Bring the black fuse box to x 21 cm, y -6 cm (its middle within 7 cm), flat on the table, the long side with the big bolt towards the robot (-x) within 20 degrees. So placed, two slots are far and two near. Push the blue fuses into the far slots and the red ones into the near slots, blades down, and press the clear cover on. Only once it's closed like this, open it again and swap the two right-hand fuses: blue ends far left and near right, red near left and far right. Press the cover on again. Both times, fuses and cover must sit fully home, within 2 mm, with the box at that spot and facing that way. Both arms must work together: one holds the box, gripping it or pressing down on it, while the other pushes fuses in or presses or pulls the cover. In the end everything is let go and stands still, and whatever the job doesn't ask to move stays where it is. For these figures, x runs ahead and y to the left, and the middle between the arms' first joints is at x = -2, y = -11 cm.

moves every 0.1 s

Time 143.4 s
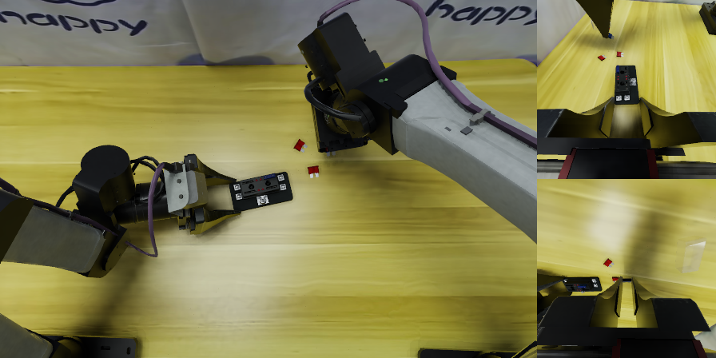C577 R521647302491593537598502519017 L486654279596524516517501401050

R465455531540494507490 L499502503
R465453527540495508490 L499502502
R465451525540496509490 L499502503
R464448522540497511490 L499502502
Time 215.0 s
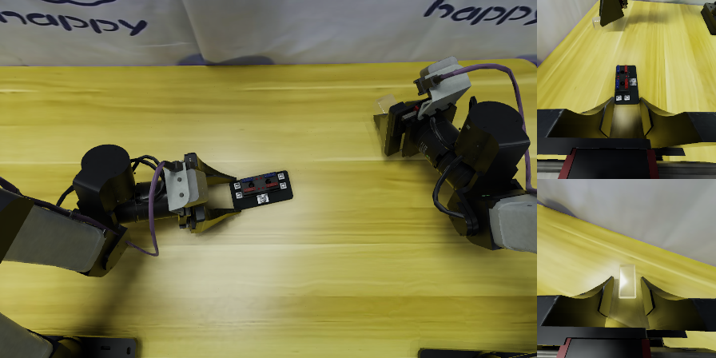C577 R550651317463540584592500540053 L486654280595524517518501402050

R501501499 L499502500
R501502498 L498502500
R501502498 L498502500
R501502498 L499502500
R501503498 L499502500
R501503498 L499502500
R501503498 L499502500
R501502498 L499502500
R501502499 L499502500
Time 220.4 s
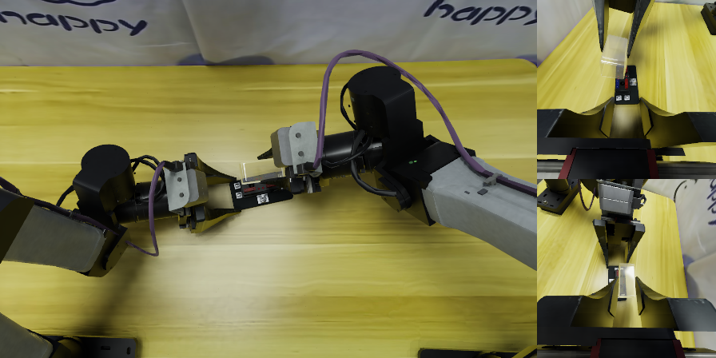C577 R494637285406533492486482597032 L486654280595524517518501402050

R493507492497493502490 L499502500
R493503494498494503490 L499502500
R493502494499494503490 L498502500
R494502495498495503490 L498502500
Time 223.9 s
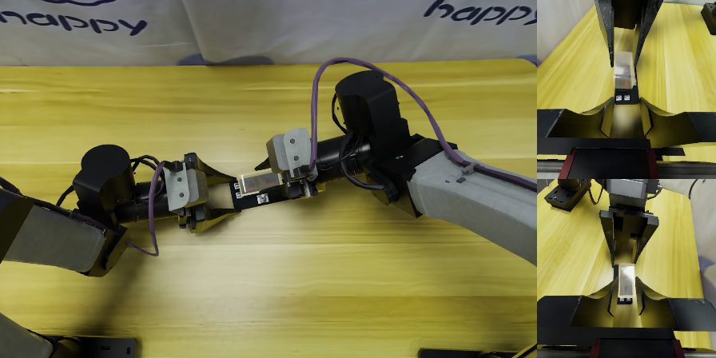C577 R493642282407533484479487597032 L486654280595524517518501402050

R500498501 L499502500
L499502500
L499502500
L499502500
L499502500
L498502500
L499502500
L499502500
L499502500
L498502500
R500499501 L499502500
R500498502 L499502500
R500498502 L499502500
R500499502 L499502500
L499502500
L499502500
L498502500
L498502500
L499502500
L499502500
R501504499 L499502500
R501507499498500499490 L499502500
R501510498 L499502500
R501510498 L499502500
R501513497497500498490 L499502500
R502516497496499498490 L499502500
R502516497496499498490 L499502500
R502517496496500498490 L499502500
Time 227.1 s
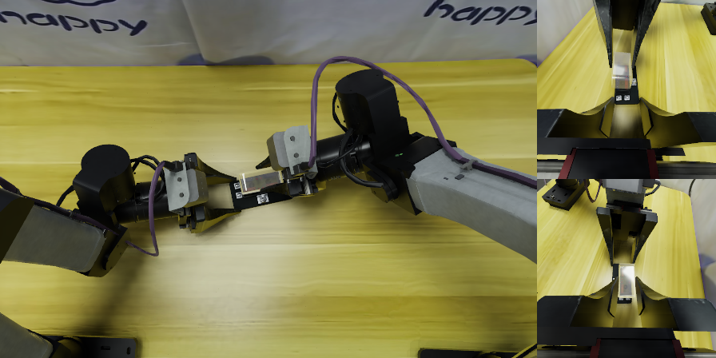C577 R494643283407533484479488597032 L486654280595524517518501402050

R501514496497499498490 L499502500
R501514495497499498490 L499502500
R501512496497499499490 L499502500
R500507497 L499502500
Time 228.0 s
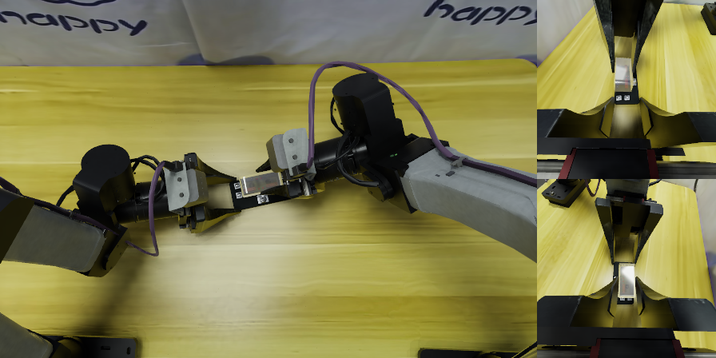C577 R494646283407533483478490597032 L486654280595524517518501402050

R501501498 L498502500
R501500498 L499502500
R501500498 L499502500
R501500498 L499502500
R501500498 L498502500
R501500498 L499502500
R501500499 L499502500
R501499499 L499502500
L499502500
L499502500
L499502500
L498502500
L498502500
R498499499 L499502500
R496499499 L499502500
R495499501 L499502500
R495499502 L499502500
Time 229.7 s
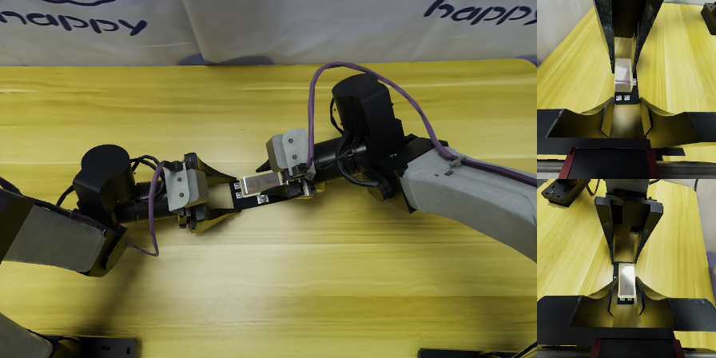C577 R494646283407533483479490597032 L486654280595524517518501402050

R495500503499500498490 L499502500
R495501503498500497490 L499502500
R495501503497500496490 L499502500
R496502502497500495490 L499502500
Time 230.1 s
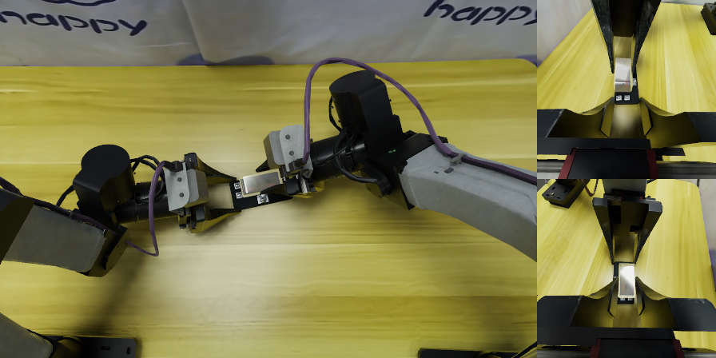C577 R493646283408535482479493598032 L486654280595524517518501402050

R497503502496499494490 L499502500
R497503501496499494490 L499502500
R498506500497499495490 L499502500
R499509500498499497490 L498502501
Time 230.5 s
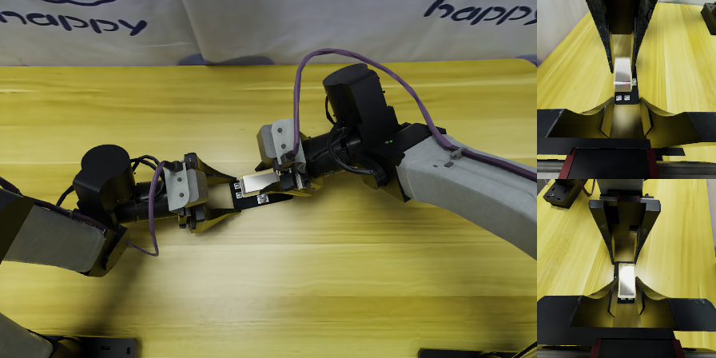C577 R493646283410539481479498598032 L486654280595524517518501402050

R499512499497499497490 L498502500
R500514498497499497490 L499502500
R500514497496499497490 L499502500
R501515496496499497490 L499502500
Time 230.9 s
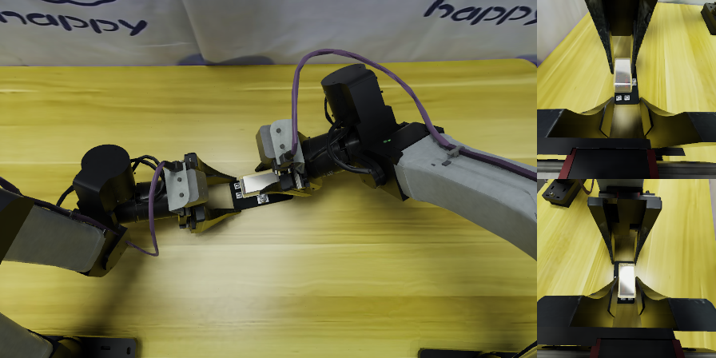C577 R493647283410539481479498598032 L486654280596524517518501402050

R502517495495499497490 L499502500
R502518495495499497490 L499502500
R502517495495499497490 L499502500
R502516494495499497490 L499502500
R502516494495499497490 L499502500
R502516494495499497490 L498502500
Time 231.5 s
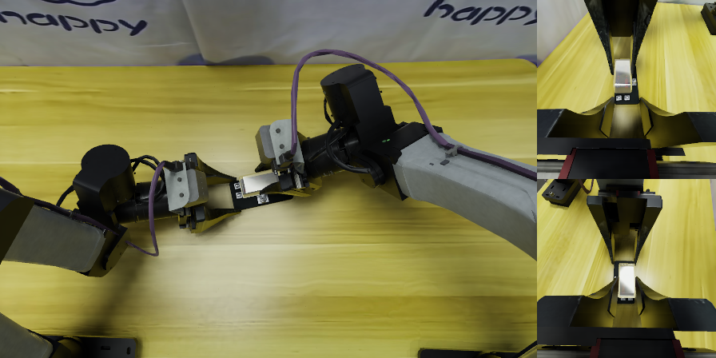C577 R493647283410539481478499598032 L486654280596524517518501402050

R502516495495499497490 L498502500
R503516495496500497490 L499502500
R503511494496500497490 L499502500
R503511494497500496490 L499502500
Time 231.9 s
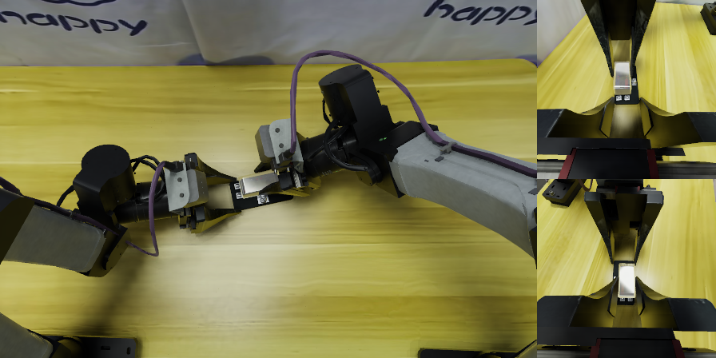C577 R493648283410539479478500597032 L486654280596524517517501402050

R503511494497500496490 L499502500
R502506496498500498490 L499502500
R500502497499500500490 L498502500
R500501497500500500515 L498502500
R500501498500500500515 L499502500
R500500498500500500512 L499502500
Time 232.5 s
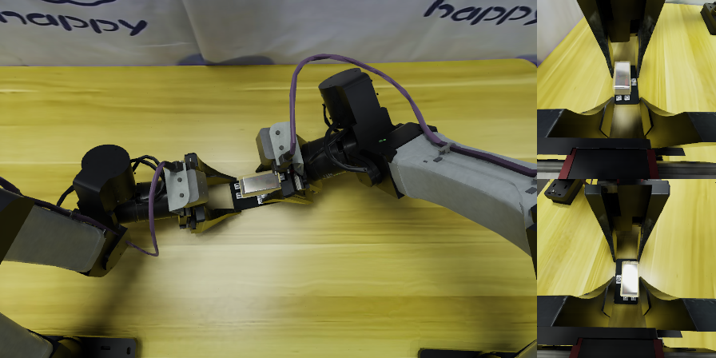C577 R494650282411540478478503597045 L486654280596524517517501402050

R497494502503500502500 L499502500
R496492503504500502500 L498502501
R496492503504500502500 L499502500
R496492503504499502500 L499502500
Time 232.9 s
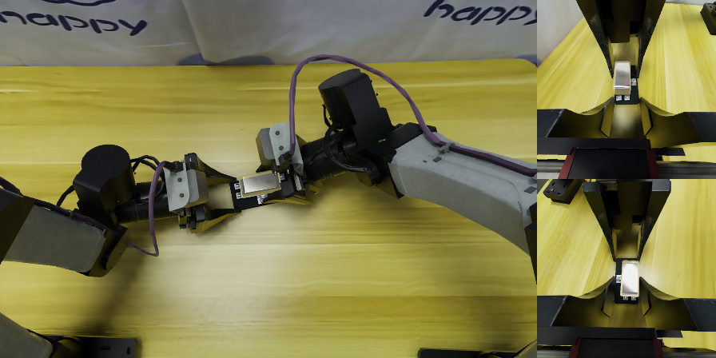C577 R494650282411540479478503597046 L486654280596524517517501402050

R496492503504499503500 L499502500
R495492503504499503500 L498502500
R496492503503499503500 L499502500
R496492503503499503500 L499502500
R496492503503499502500 L499502500
R496493502503499502500 L498502501
R496493502503500502500 L498502500
R496493502503500502500 L499502500
R497493502502500502500 L499502500
R498493502 L499502500
R499494503 L499502500
R499494502 L499502500
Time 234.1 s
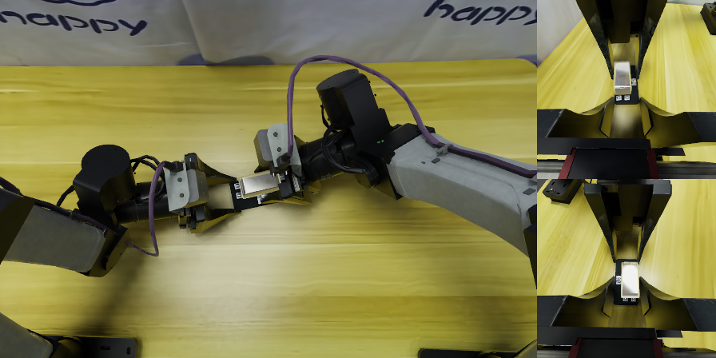C577 R493650282411540479478502597046 L486654280596524517517501402050

R499494502 L498502500
R500496502 L498502501
L499502500
L499502500
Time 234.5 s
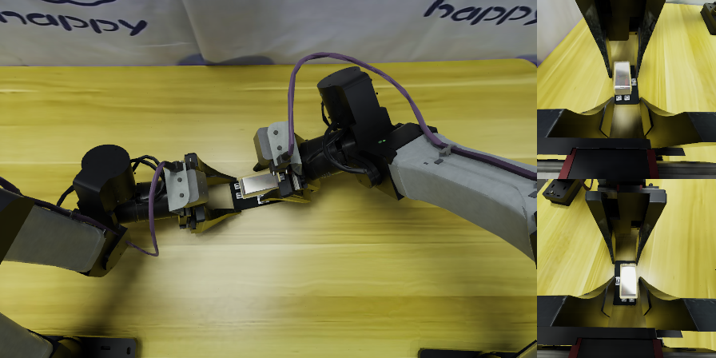C577 R493649282410540479478500597046 L486654280596524517517501402050

L499502500
L498502501
R501501500500500500473 L499502500
R501501500500500500473 L499502500
R501502499499500500483 L499502500
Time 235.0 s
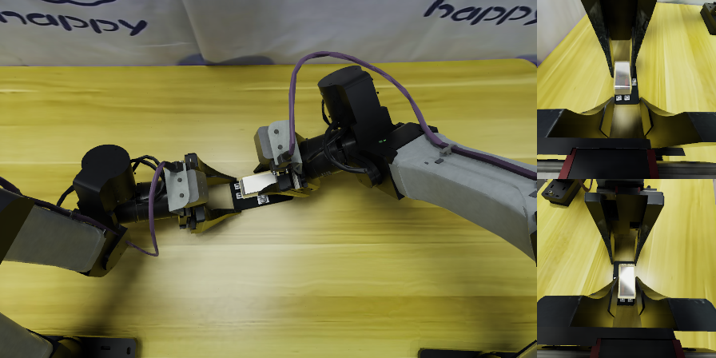C577 R493648283410539480478499598032 L486654280596524517517501401050

R501502498499499499488 L498502501
R501502498499499499488 L498502501
R501502498499499499488 L499502501
R501502498 L499502500
R501502498 L499502500
R501501499 L499502501
R501501499 L498502501
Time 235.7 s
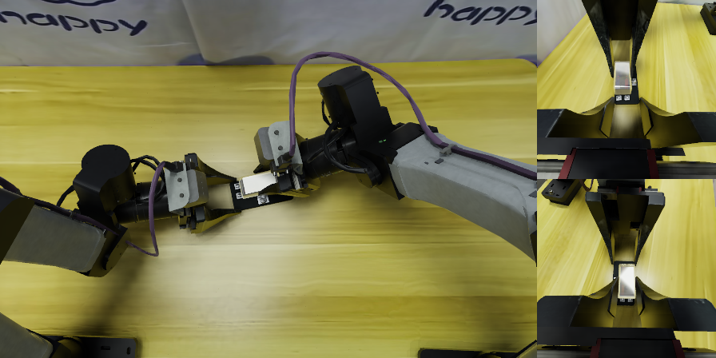C577 R493648283410539480477498597032 L486654280596524517517501401050

L498502501
L499502500
R500501499 L499502500
R500502499 L499502500
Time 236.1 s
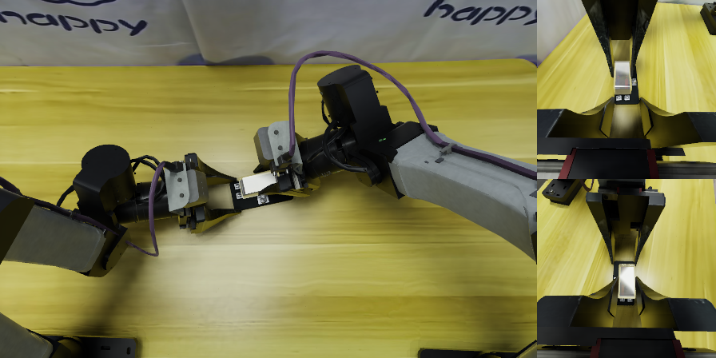C577 R493648283410539479477499597032 L486654280596524517517501401050

R500502499 L498502501
R501502499 L498502501
R501502499 L499502501
R501502499 L499502500
R500502499 L499502500
R500502499 L498502501
R500502499 L498502501
R501502499 L499502500
R500502499 L499502500
L499502500
L498502501
L498502501
L499502501
L499502500
L499502500
L499502501
L498502501
R500497500500501501490 L498502501
R500493501501501501490 L499502501
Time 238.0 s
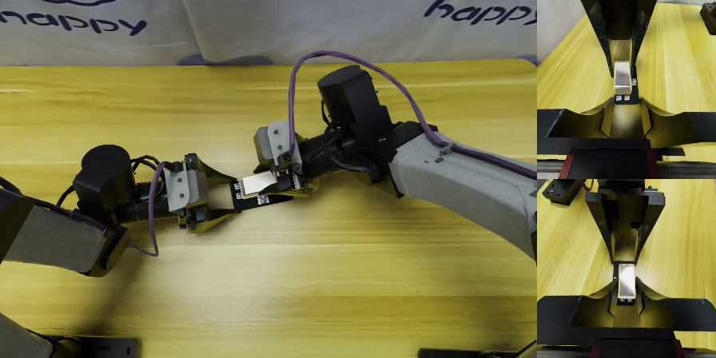C577 R493648283410539479477499597032 L486654280596524517517501401050

R499488502502500502490 L499502501
R499483503504500503490 L499502501
R498479503505500504490 L498502501
R498474504506500504490 L498502501
R497471505507500505490 L499502501
R497468505508500505490 L499502501
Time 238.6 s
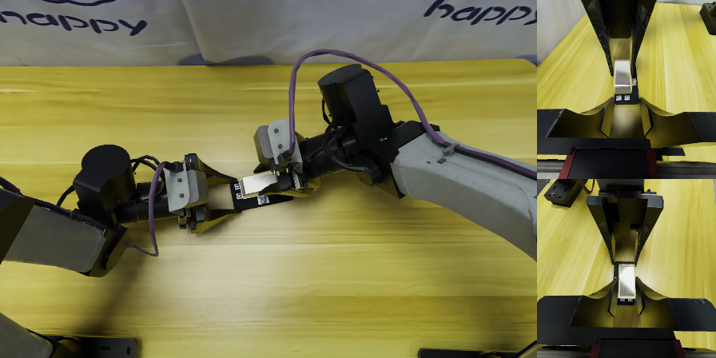C577 R493647283410539479478500597032 L486654280596524517517501401050

R497471505508500505490 L499502501
R497476505508500505490 L498502501
R497480507508500505490 L498502501
R496480508509500505490 L498502501
